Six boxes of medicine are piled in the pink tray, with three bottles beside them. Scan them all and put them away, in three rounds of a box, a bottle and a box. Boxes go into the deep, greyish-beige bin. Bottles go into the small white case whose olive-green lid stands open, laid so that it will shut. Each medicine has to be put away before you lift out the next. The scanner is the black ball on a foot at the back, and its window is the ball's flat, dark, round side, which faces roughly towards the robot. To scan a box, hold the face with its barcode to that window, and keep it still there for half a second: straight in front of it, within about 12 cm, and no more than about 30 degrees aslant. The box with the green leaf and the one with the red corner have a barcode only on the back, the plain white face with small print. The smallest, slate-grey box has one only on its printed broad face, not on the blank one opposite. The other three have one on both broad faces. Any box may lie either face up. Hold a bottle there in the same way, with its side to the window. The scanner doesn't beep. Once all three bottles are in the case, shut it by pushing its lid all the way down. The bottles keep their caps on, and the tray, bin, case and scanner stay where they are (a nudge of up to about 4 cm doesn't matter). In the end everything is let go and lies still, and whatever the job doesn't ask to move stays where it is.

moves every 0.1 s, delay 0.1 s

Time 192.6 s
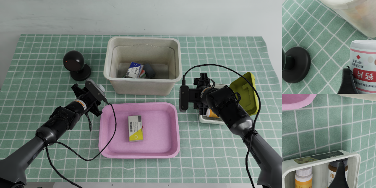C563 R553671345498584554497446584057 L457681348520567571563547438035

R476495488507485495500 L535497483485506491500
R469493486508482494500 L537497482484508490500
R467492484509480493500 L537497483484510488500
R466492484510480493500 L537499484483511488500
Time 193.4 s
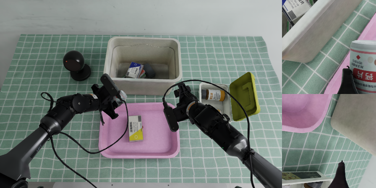C563 R534667336485574565459435565057 L480676338550576541555508417035

R466492483511479493500 L529502489485513485500
R466492483511480494500 L528502489485513485500
R467492482511480494500 L528502489486513485500
R469492484510481494500 L526502489487512486500
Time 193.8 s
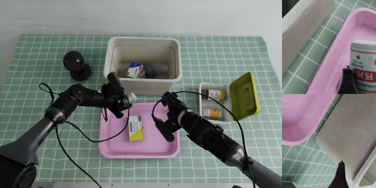C563 R523665330474568568441433545057 L490674335567571522543488410035

R477494488507486496500 L518503492490509490500
R481496490506488496500 L515503493491507491500
R483497491505490497500 L513503494491507491500
R484497491505491497500 L513503494492507491500
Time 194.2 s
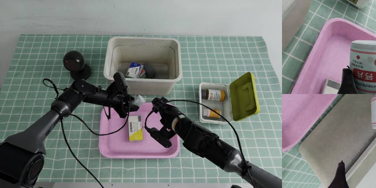C563 R515663326466564569431433528057 L497674332576564508531474408035

R487497492504492497500 L511503495493506492500
R492498495503495498500 L509503496493505493500
R495499498502497499500 L508503496494505494500
R497500499 L507503496494505494500
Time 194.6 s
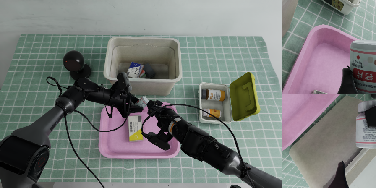C563 R512662324462562569428434520057 L501673331581558499523467409035

R498500499 L507503496494504494500
R499501499 L507503496494504494500
R499500499 L505503497495503496500
L503504498496502498500
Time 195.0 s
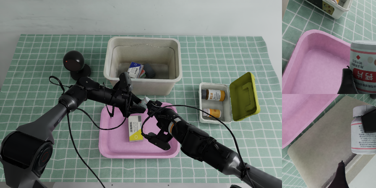C563 R512662324462562569427434519057 L503673330585553494518462409035

L501504499497502499500
L500505499497501499500
L499505499497501499500
L499506498497501499500
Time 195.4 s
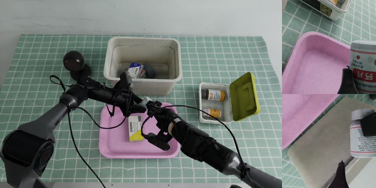C563 R511662324462562569427434519057 L504672330585552493516461409035

L499505498
L499503499
L499502500
L499502500
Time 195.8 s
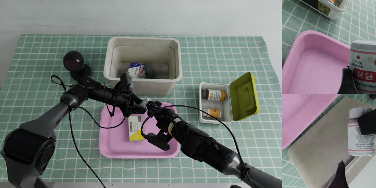C563 R511662324462562569427434519057 L504673329585551491515459410035

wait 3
R496505505
R492511510
R488515514
R486518516499501499500
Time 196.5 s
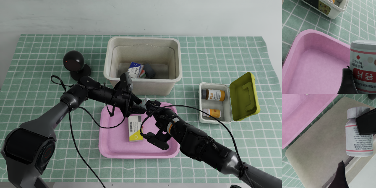C563 R510663325461561569428433518057 L504674329585551491515459410035

R489516516
R491513515
R493510513
R494508511
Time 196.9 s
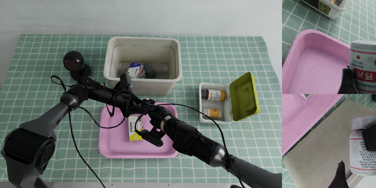C563 R506668328462562569427434519057 L504674329585551491515459410035

R495507510
R496507510
R496507510
R495507510
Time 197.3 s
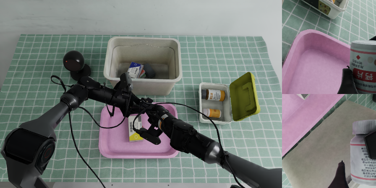C563 R505670330462562569427434519057 L504674329585551491515459410035

R496506508
R498504506
R499503505
R500503505
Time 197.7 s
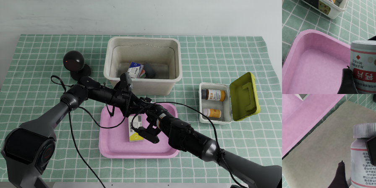C563 R504671332462562569427434519057 L504674329585551491515459410035

R500503505
R500503505
R500502503
R500501502
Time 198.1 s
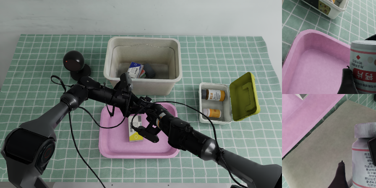C563 R504672332462562569427434519057 L504674329585551491515459410035

hold
hold
hold
R500500500501500500472
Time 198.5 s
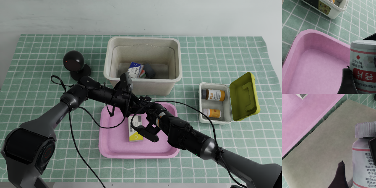C563 R504672333462562569427434520057 L504674329585551491515459410035

R500500500501500500472
R500500499500500500485
R499499498500500500495
R499499499500500500495
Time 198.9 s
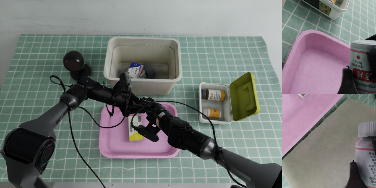C563 R504672333463562569427434520035 L503674330586551491515459410035

R499499499500500500495
R500499499500500500505
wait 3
L500500500500500501524
L500500500500500501524
L500500500500500500514
hold
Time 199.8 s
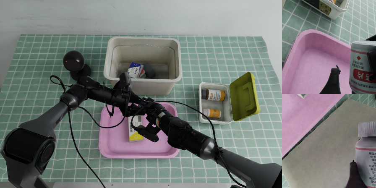C563 R504672333463562569427434520035 L503674330586551491515459410057

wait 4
L491495501501499501500
L483490501501498501500
R509502502497504501500 L473484501502495503500
R519504505494508502500 L465479501502493504500
R529507507490512502500 L470484499500488509500
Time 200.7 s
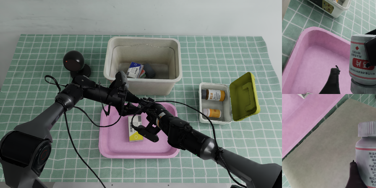C563 R505672333464563569428434522035 L498671330585553494519460410057

R538510510487515502500 L478491496498484512500
R542511510486517503500 L486499496497481515500
R543510510485517503500 L492504497497480515500
R542509510485516504500 L497507498497479515500
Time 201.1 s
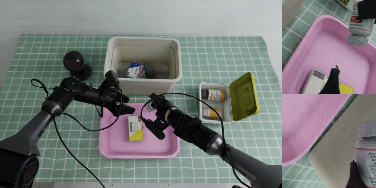C563 R516675336473571565435437543035 L491669329577564505538461416057

R542509510485516504500 L499509498497478515500
R542510509485515504500 L499510498497477514500
R542510509485515504500 L500510498498477513500
R542510509485514505500 L500510497499476513500
